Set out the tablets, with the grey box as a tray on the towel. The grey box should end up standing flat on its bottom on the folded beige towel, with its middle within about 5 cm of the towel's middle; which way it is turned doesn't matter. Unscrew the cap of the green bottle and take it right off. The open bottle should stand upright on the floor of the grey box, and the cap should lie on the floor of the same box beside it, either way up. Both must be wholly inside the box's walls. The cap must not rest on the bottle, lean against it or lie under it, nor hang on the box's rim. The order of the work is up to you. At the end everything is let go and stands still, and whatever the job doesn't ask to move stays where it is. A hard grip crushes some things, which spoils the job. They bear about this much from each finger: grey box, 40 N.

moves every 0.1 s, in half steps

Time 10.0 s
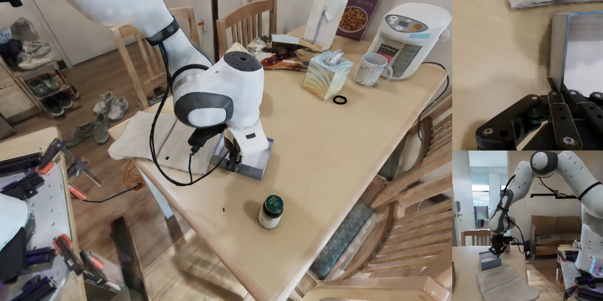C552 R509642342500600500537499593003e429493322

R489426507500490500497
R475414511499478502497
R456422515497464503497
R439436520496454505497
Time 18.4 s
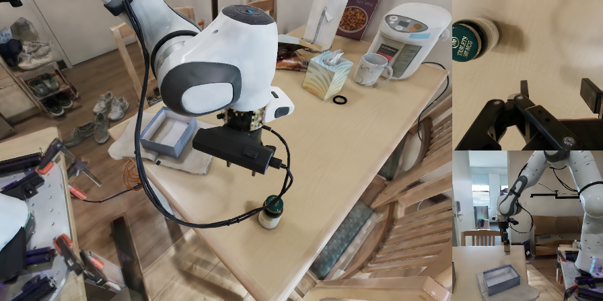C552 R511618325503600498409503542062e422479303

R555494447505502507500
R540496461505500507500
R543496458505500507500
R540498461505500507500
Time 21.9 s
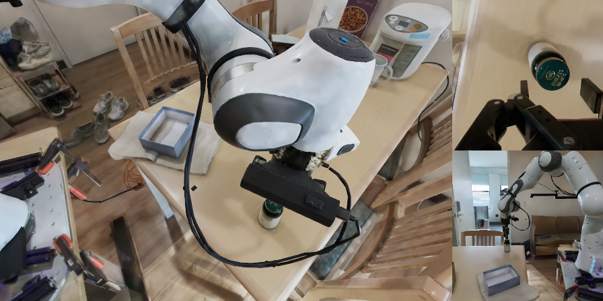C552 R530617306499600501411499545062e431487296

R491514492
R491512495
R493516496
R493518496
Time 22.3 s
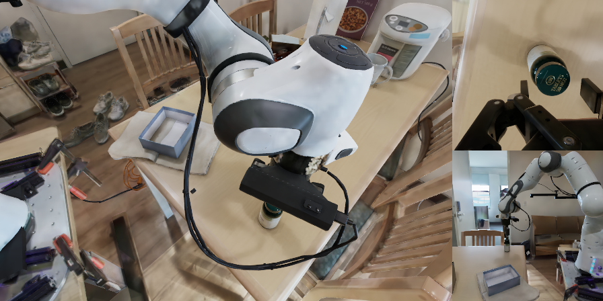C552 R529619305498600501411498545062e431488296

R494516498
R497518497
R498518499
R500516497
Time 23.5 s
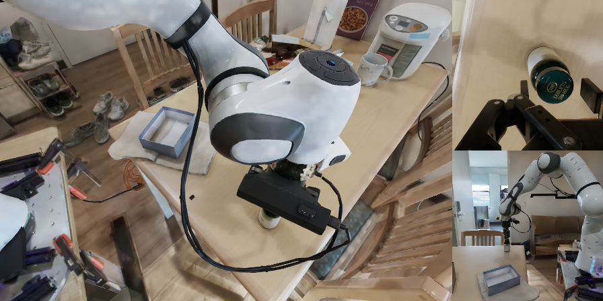C552 R529623305500600501411499545062e432489296

R497494497
R497494497
R497494497
R497494497
R497496497
hold
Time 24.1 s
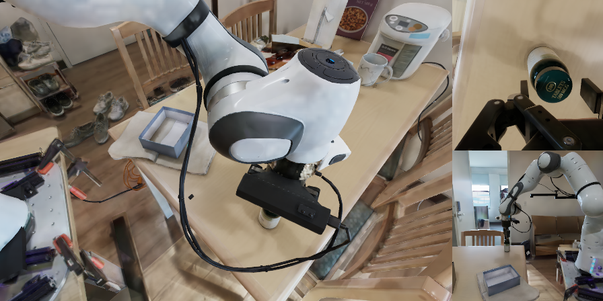C552 R528622305500600501411500545062e432488296

hold
hold
hold
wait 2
R502500501499500502460
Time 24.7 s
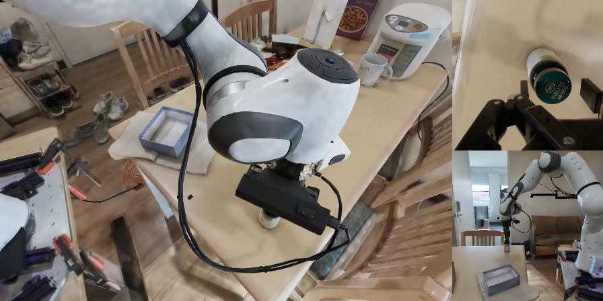C552 R528622305500600501411500545060e432488296

R502500501499500502460
R502500501499500502460
R502500501499500502460
R502500501499500502460
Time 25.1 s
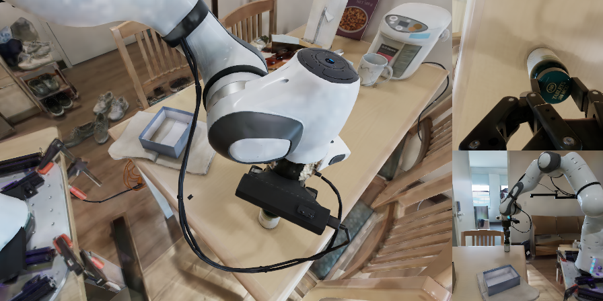C552 R528622305500600501411500545040e432488296

R500502500499500502460
R500502500499500502460
hold
hold
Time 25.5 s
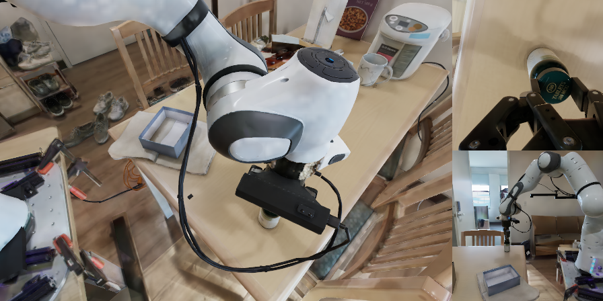C552 R528622305500600501411499545040e432488296

hold
hold
R504472498
R504444498
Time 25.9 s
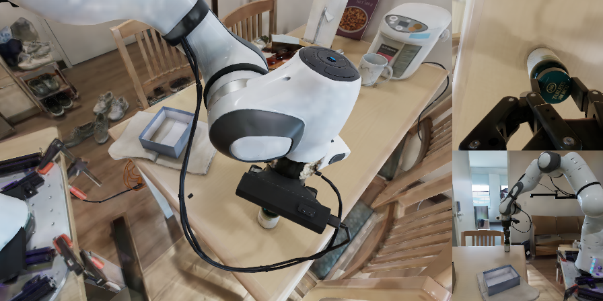C552 R528621305499600500410499545040e431488297

R478416523500502497490
R446398546500504497490
R421414564501506498490
R402438572500508500490
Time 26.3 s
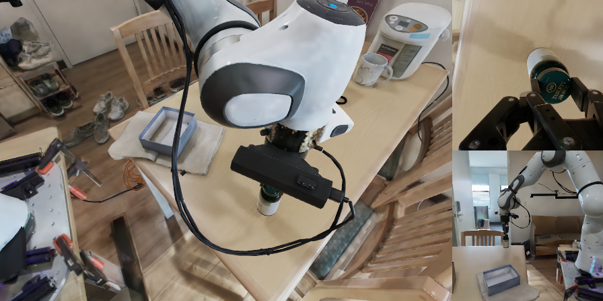C552 R525609311500600500411500545040e425482298

R396460569500508500490
R415478549500506500490
R420484546501506498490
R425486547503508497490
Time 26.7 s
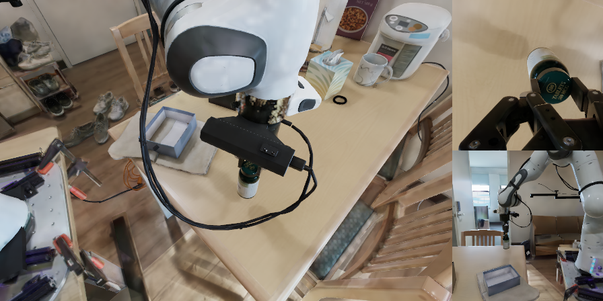C552 R513606319497600499412498547040e417475301

R420486556502508494490
R435486547502506494490
R433486553502506494490
R430484553504506493490
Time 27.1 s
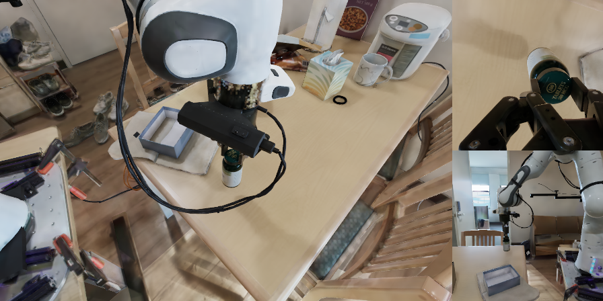C552 R504605327497600499413498549040e412472303

R425486560504508493490
R436486549504506493490
R435486550504506493490
R433484553504508493490
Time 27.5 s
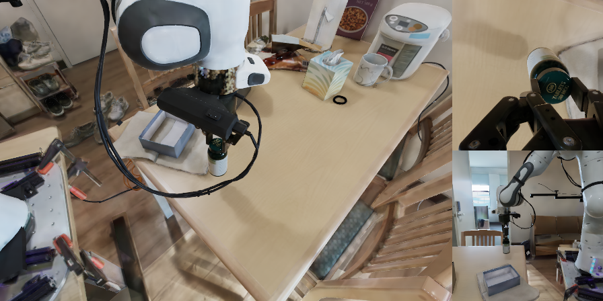C552 R494604335497600499414498551040e406469304

R426484558504508493490
R438486550504508493490
R435484550504506493490
R434484552504508493490
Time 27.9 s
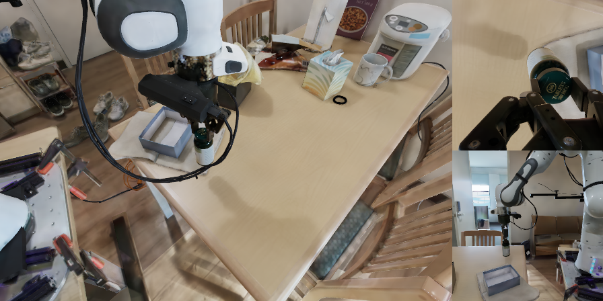C552 R485604343497600499415498553040e401467305

R427484559504508493490
R439486548504506493490
R438486550504506493490
R435486550505508494490
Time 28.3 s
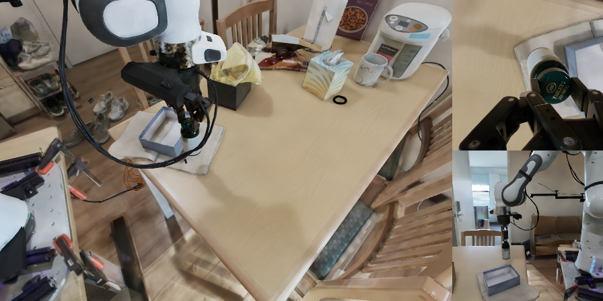C552 R476603351497600498416499554040e396465306

R429486558505508494490
R441486550505508494490
R437488551505508494490
R439490551505508494490
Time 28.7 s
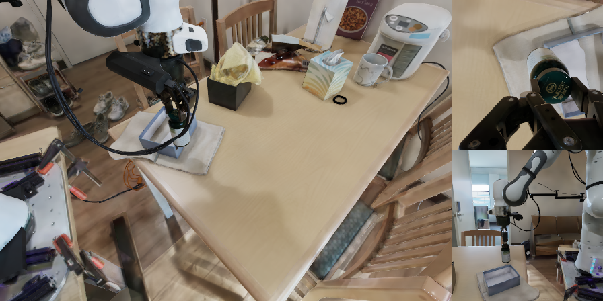C552 R467602358497600497417499556040e392464307

R441492550505508494490
R445492548507508495490
R458492535507506495490
R466496529507506495490
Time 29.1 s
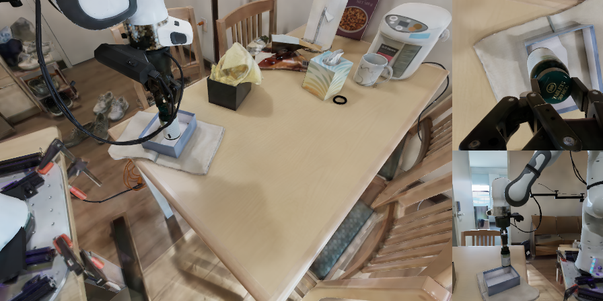C552 R460602364498600497418500557040e389464308

R471498523507506495490
R474500522507506495490
R475502521507504495490
R478502521507504495490
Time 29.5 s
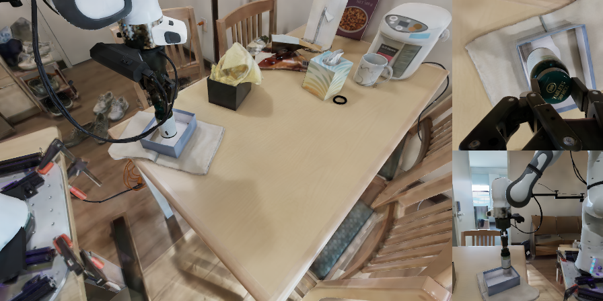C552 R457603367498600497418500557040e388464309

R479502519507504495490
R482502519507504495490
R483500517507504495490
R487500515507504495490
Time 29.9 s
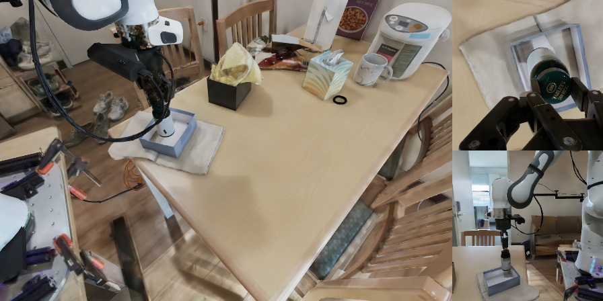C552 R455603368498600497418500557040e388464309

R490498512507504495490
R494498511507504495490
R495496509505504497490
R495496509505504497490
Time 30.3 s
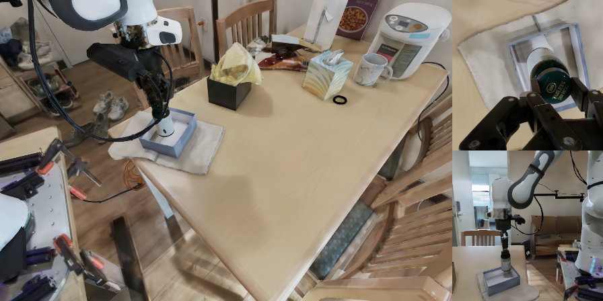C552 R455604369498600498418500558040e388464309

R495496509505504497490
R495496506505502497490
R496496502
R497496497
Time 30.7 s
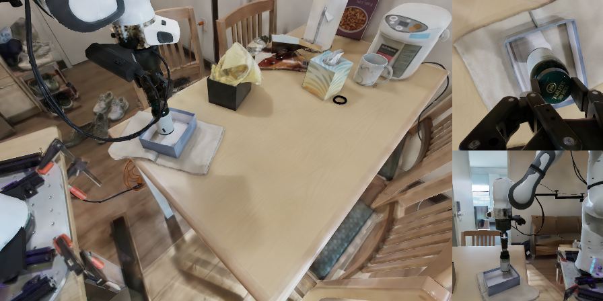C552 R454604370500600500419500559040e387463309

R501496496
R501496496
R503498497
hold
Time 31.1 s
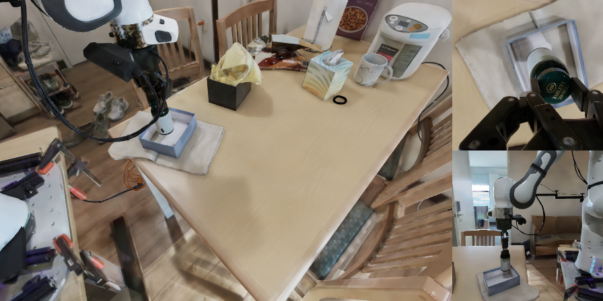C552 R454603369500600500419500559040e386463308

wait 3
R503520500
R507538498
R510558498
R513570497
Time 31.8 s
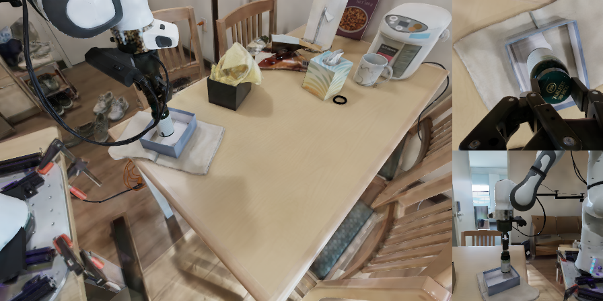C552 R454606369500600501419500559040e388464309

R514570496
R515564497
R515550497
R516540500
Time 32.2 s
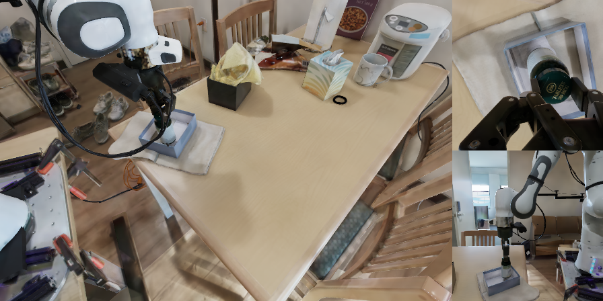C552 R454614368499600501419499558040e395466312

R516534500
R517530501
R517530501
R517532501
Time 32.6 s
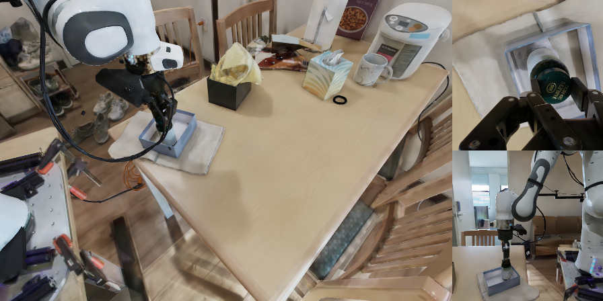C552 R454617368499600501419499558040e397467313

R517532501
R516526503
R515520504
R515516504
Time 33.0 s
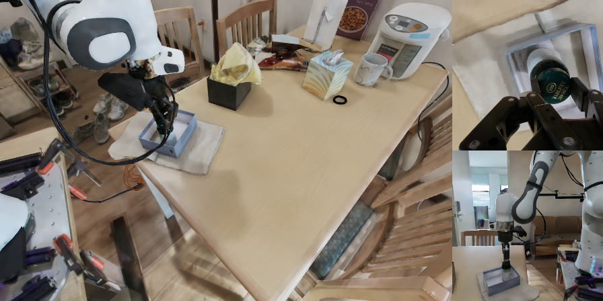C552 R455619368499600501419499558040e399468313

R515512504
R512512505
R506510505
R500510503
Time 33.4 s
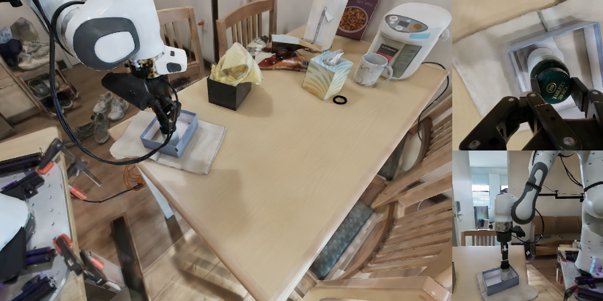C552 R457619368501600501419500558040e400469314

R499510502
R497510500
R496510499
R496512499
R497516497
R494524498
R491530495499500504490
